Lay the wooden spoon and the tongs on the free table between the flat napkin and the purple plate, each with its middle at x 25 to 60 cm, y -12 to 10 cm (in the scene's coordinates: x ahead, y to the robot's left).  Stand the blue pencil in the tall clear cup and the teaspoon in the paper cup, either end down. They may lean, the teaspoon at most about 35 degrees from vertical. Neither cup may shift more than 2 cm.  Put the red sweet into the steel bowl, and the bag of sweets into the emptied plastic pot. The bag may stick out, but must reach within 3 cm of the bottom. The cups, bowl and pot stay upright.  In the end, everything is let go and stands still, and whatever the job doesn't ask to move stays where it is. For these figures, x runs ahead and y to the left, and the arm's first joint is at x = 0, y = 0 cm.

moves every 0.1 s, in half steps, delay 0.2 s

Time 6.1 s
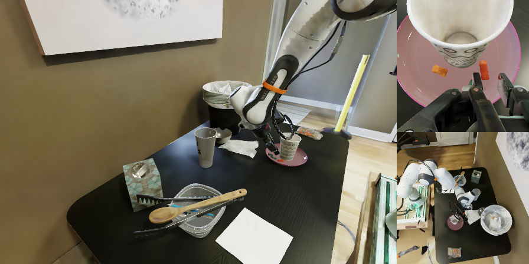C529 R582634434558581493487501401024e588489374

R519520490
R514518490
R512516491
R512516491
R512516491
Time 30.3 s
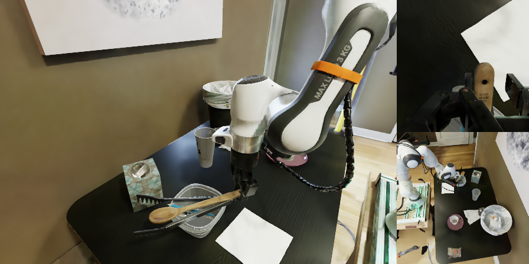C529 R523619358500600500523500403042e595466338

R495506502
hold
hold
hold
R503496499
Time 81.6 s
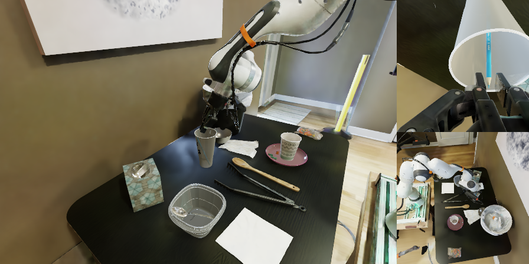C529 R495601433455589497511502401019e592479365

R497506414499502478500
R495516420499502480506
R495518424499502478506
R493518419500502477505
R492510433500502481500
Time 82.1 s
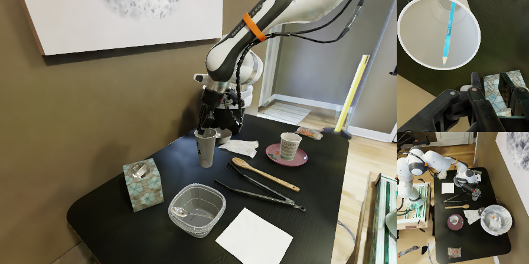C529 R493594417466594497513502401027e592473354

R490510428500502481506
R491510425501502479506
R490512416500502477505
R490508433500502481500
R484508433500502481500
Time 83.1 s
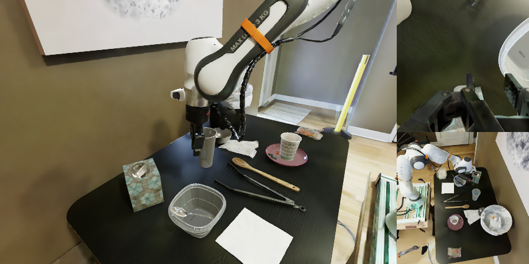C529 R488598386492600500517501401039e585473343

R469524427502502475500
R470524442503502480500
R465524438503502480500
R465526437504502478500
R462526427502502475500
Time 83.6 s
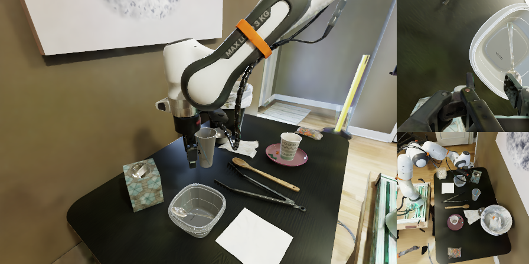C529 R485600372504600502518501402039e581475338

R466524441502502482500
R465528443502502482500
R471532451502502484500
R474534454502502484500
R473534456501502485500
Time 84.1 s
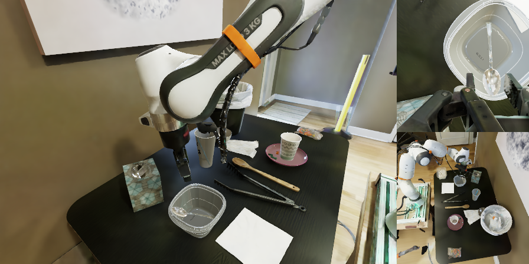C529 R482602360516599504519501402039e575479335

R476530466500502489500
R480530478501504492500
R487532489499504496500
R491532495
R493532495
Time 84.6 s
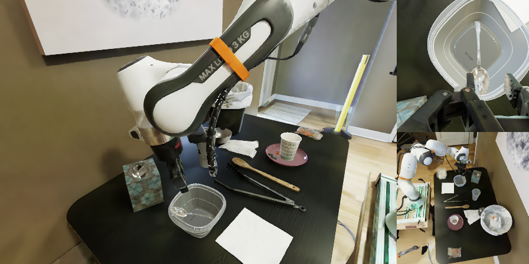C529 R480605354523597505520501402039e570484333

R493532495
R491534495
R491532497
R489528496
R486522497
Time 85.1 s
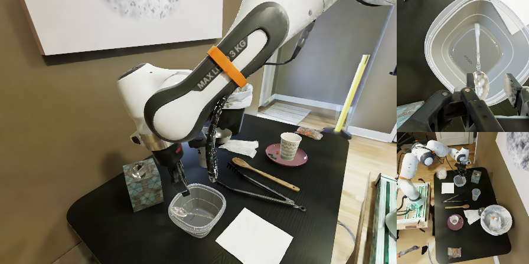C529 R481608354524597505520500402039e569485333

R486518497
R486518497
R487516495
R489512496
R492506497
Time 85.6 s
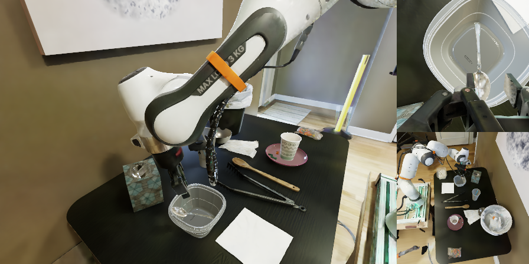C529 R481611354524597505519500402039e568486333

R496502501
R498498499
hold
hold
hold
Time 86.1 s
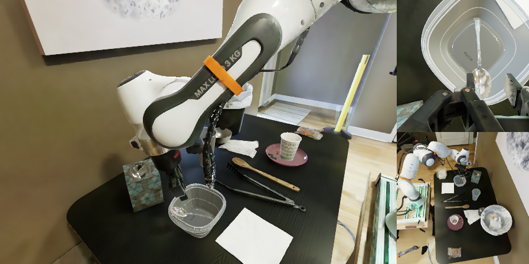C529 R480612353524597504518500402039e567487334

hold
hold
R504498501
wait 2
R510518501501498498485
R516538502501498498485
R523566502501496498488
R526584503
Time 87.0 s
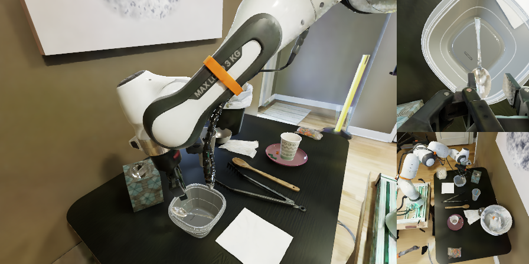C529 R480612353524597504518500402031e566488334

R522574504
R520568505499496502500
R516556504
R514546503
R512540502
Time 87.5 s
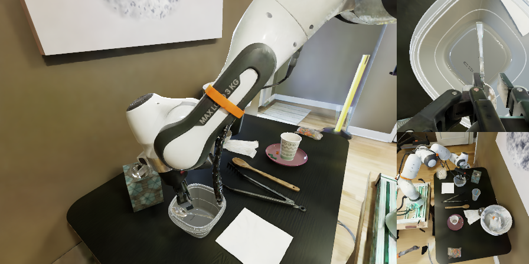C529 R484625354525597505520500402024e564492335

R509534503
R509530503
R508524503
R508522503
R508522503
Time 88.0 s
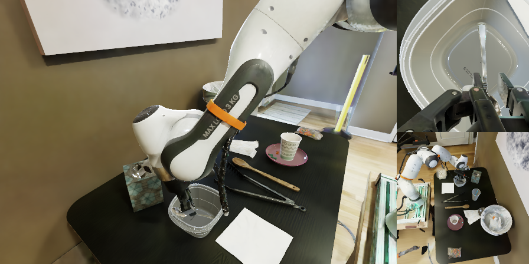C529 R485632354525597505520500402024e562494335

R507522505
R507522505
R505518504
R505512504
R504508501
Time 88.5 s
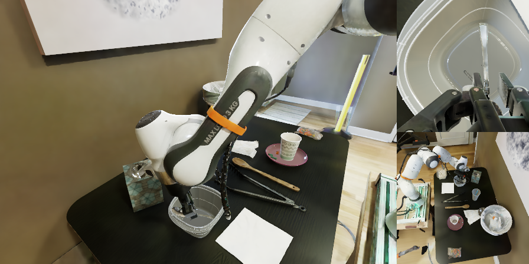C529 R486635354525597505521500402024e561495336

R504504501
R504504501
R504504501
R504504501
R504502501
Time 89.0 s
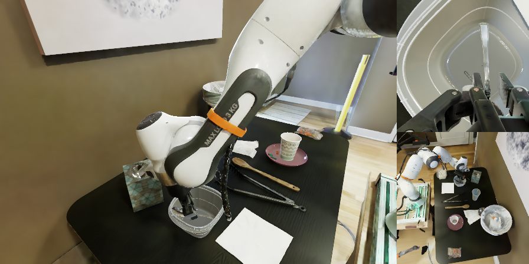C529 R486636354525597505521500402024e561496336

hold
hold
R499496502
R499496502
R500496500
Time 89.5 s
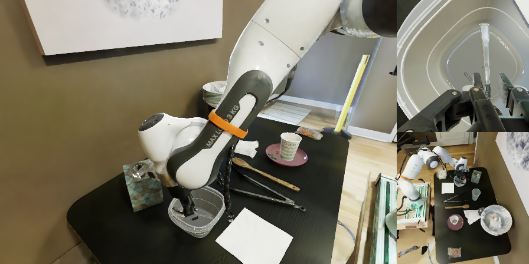C529 R487636354524597505521500402024e561496336

R500496500
R500496500
R500496500
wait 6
R502500501500500500476
R502500501500500500476
R502500501500500500479
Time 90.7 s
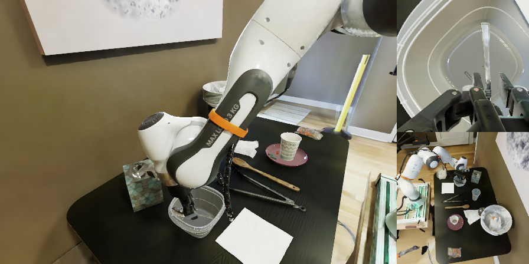C529 R486636354524597505521500402022e561496336

R502498501500500500489
R500498500500500500495
R500500500500500500495
R500500500500500500495
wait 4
R500484500
R500468500
R500434500
R504404501
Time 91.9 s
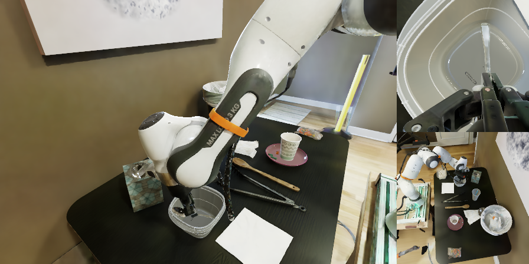C529 R486635354524597505521500402005e562494336

R513374505
R524354509
R557366531498502506496
R584386549495502513495
R602424560495504515496
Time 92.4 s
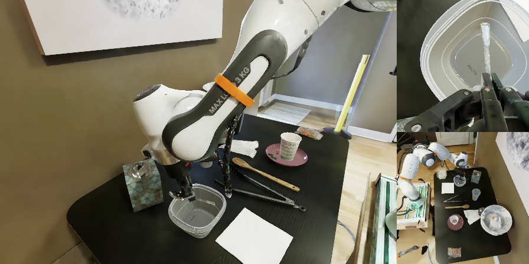C529 R486617356522597506521501402005e569485335

R602452558494504517496
R595470549494504517495
R566484528495502513495
R561482526495502513496
R558480529496504516495
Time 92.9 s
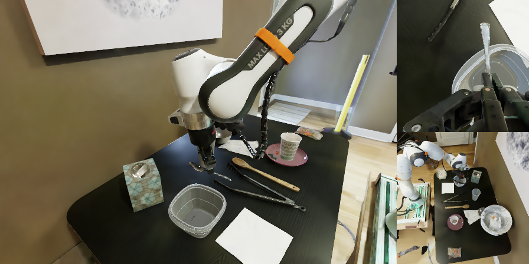C529 R502604369515599504520501402005e586471337

R562476539496504518495
R550476533495504515495
R553474536495504515496
R552472538496504518496
R558470546495502520496
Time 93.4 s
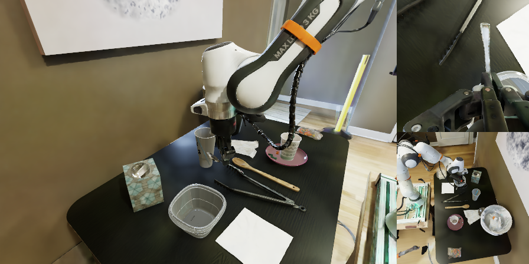C529 R514602376508600503519501402005e596465337

R547474536496502516495
R550474539496502516495
R551472542498504516496
R557472548498504518495
R543474539498504516496
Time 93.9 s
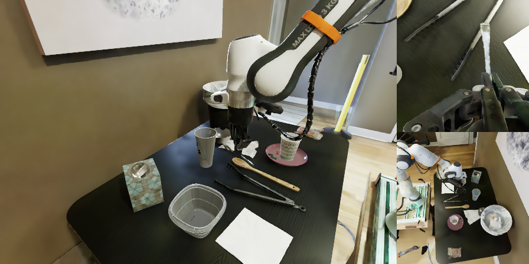C529 R526598384501600501518501402005e606461336

R546474542498504516496
R548474545498502518496
R555474554498502518495
R543476545498502516496
R544476548498504516495
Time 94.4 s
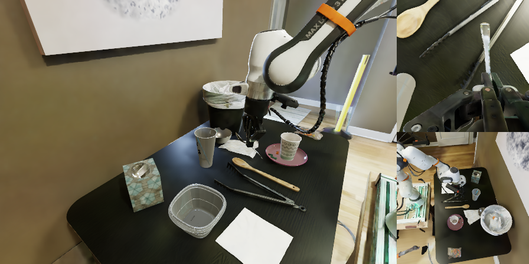C529 R537596392493600500516501401005e615459335

R546476550498504516495
R554476558500504519496
R538478548499502515495
R542478549501502515496
R545478552500502517496
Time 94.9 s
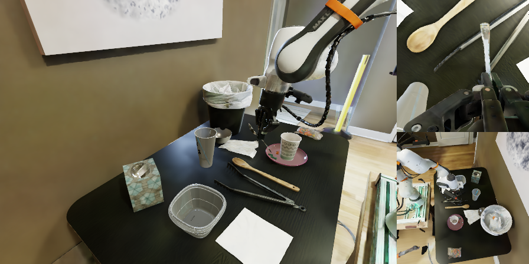C529 R549594401485599498515500401005e622458334

R551478559500504517495
R561478567500504519496
R562480569500504519496
R561480567500504519495
R561480567498502518496
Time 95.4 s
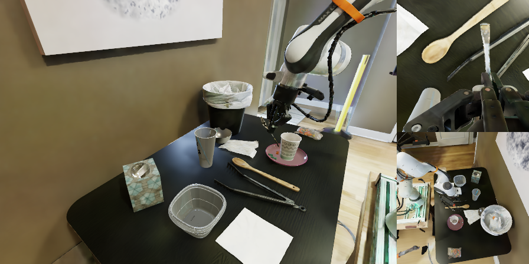C529 R561592410477597497514500401005e627457334

R561480567498502518496
R559480568498502518495
R558478574498502518496
R559478579498502518495
R558480582498502516496
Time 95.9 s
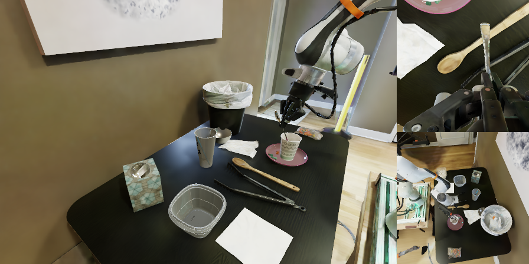C529 R575592419467595497512501401005e630458336

R557484584499502515496
R551488582498502512496
R543492577499502510495
R534492570499500508495
R525494562499500508496
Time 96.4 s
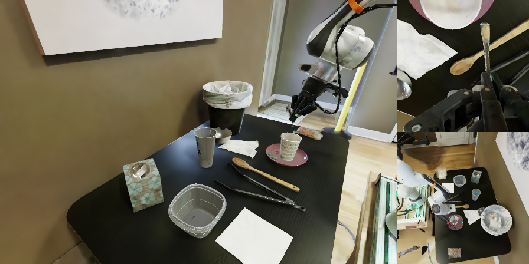C529 R588590428458591496510500401005e631458338

R518492555500500506495
R515492552
R512490549501500504496
R511490546
R511490546500500506496
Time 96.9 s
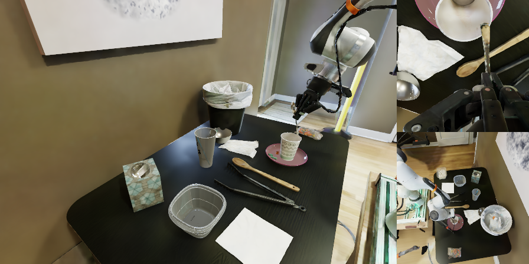C529 R594590434455589495510500400005e629459342

R511490546
R512490545
R507490541
R500490536
R496490535
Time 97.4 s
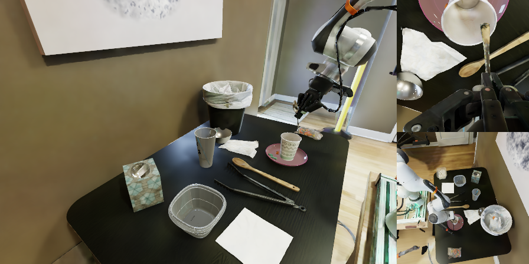C529 R597590436453588495510499400005e627459345

R495490532
R498492529
R501496522
R500500511
hold
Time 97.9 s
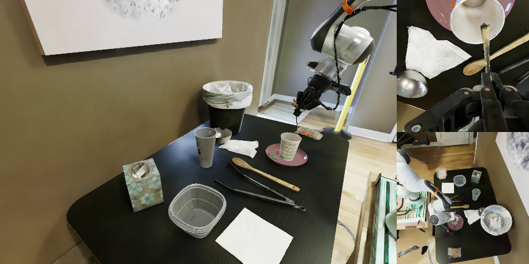C529 R596589439452588495510500400005e626460346

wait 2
R499496497
R499496497
R499496497
R499496497
R499496497
R499496497
R499496497
R487510495501500503496
R476524496501502504496
R479556494
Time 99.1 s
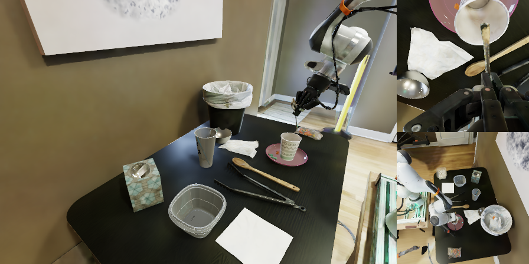C529 R596589441452588495510500400005e624461348

R487586495
R497590497498498493496
R506604500499498491495
R511608506501500490496
R510594512503500491496
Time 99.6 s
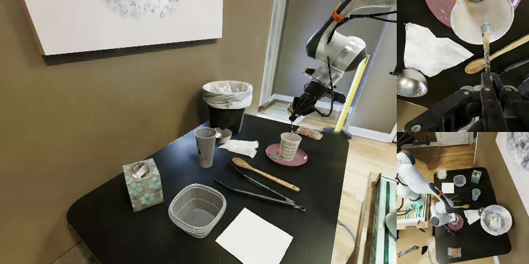C529 R593596439448586495509500400005e620463352

R512590513501500490495
R510580514501500490495
R509574516501500490496
R507556515501500490496
R508552513503500491496
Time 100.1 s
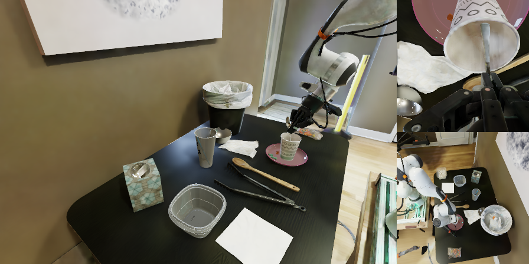C529 R593610438450586495509499400005e613467360

R508546513503500492496
R507544511502500494496
R509538512502500494496
R509538512502500494496
R507538509502500494496
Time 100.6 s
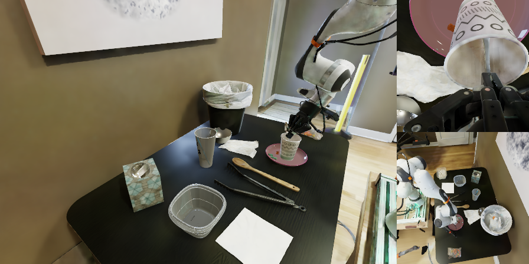C529 R593616439451587495509499400005e610471364

R506538508502500494496
R506540508502500494496
R507536509502500494496
R507530509503500492514
R508526507503500492513
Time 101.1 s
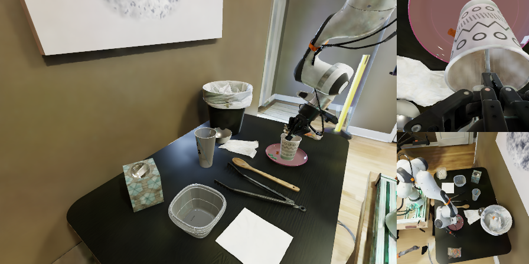C529 R593619439451587495510499400005e608472367

R506522506502500494512
R506520506
R506520506
R507518505
R505514504
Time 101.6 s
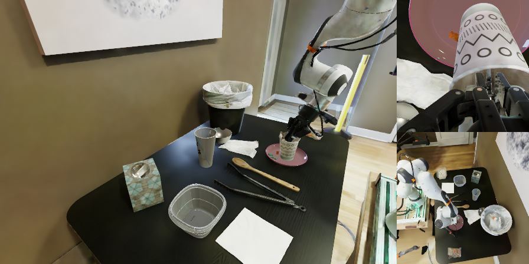C529 R593621440452588495510500400018e608473368

R503508503
R501502503
hold
R500496500
R499496497
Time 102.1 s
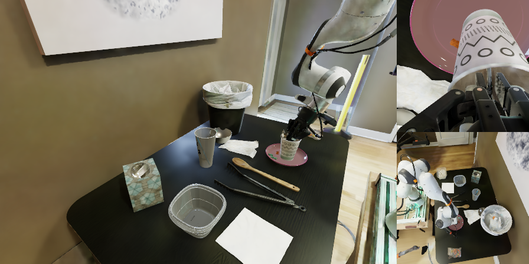C529 R594623440454589496510500400018e607475369

R499496497
R499496497
R499496497
R499496497
R499496497
R499496497
R499496497
R499496497
R499496497
R499496497
R499498497
R499498496
R499500496
R499500496
R508478496
R516456497
R532418501
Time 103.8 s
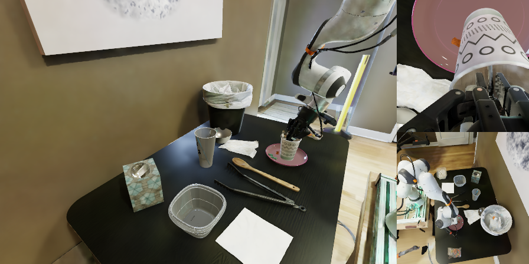C529 R594623441454588496510500400018e607475369

R545388504
R560384517495510496507
R569392527492518493507
R571430538490526488517
R572464547489528483512
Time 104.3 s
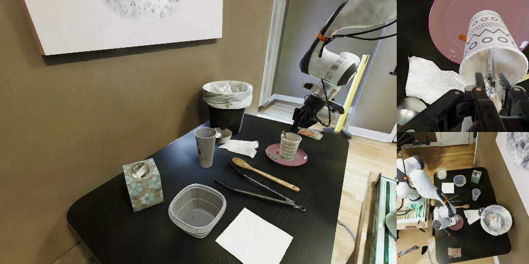C529 R601609444455589498509502400022e614468362

R566490553488528481509
R569504563488528479513
R574512573487530476513
R579516577488530474510
R584520581488530474513
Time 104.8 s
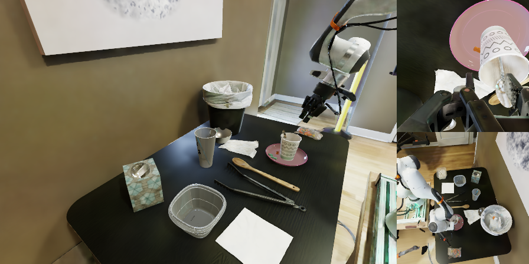C529 R613600452461592502492499400044e618466359

R583520583488530474512
R582520580488530474509
R581518582486530474513
R581518582486530474512
R580516580486530474510
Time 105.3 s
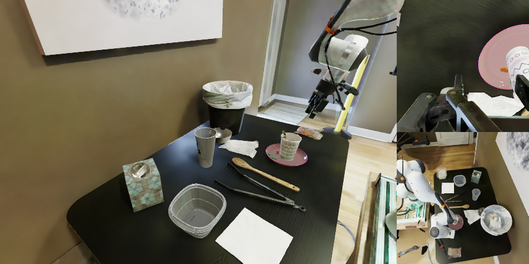C529 R626601464472596506474498404063e615471367

R577520583486530474513
R576522585484532473512
R569524580485530476512
R558534587485526476506
R548544592487522478500
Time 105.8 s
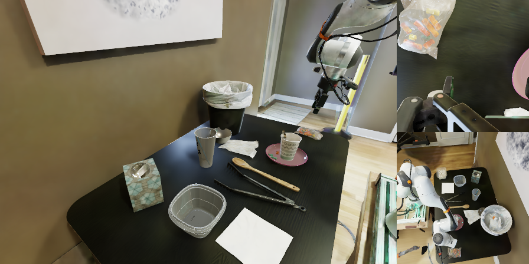C529 R639602477484598506456498410084e612478376

R538550594487520478500
R526556592488518481500
R517560583487516483500
R510558572489512483500
R506552560490510486500
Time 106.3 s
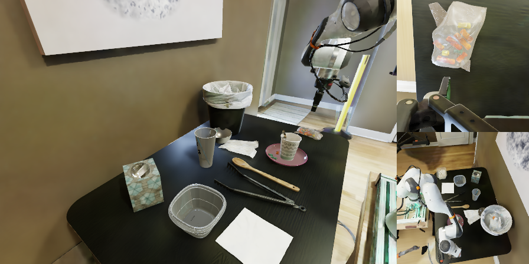C529 R646606491493600505444500417087e611490386

R503544550490508488500
R502534535491506490500
R502534524492504493500
R501534515492502493500
R497538509492502493500
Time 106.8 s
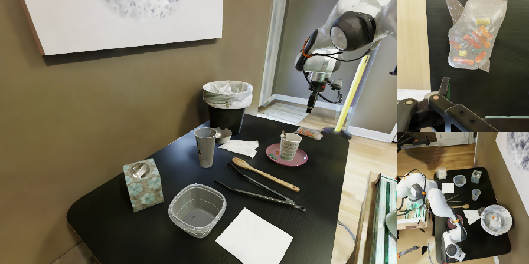C529 R647611499497600503440501420087e611500393

R495538507491502495500
R495540507493502495500
R495540507493502495500
R497534508494502494500
R497530508494502494500
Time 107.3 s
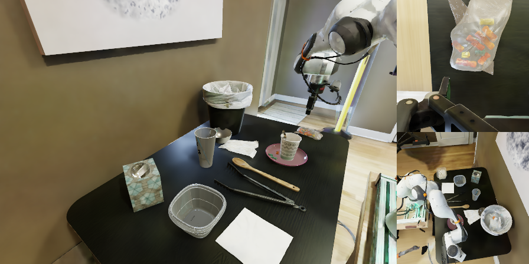C529 R648615500498600502439501420087e611503395

R495524507496502494500
R495522507496502494500
R495522507496502494500
R495522507496502494500
R498520506496500494500
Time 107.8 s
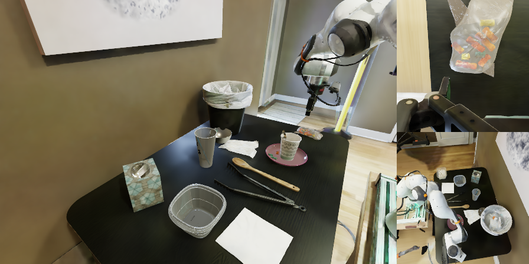C529 R648616501498600502439500421087e612504395

R499514504
R501508503
hold
R501496498
R499494496
